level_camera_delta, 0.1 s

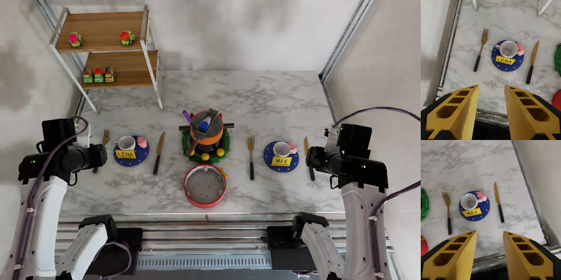R 345 652 316, 12 84 53, 97 0 -22, 37. L -352 655 326, -11 84 53, 98 1 19, 36. Camera 850, 1 86 50, 100 -1 0

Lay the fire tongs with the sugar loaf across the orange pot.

R500500500500500500501 L500498501500500500501
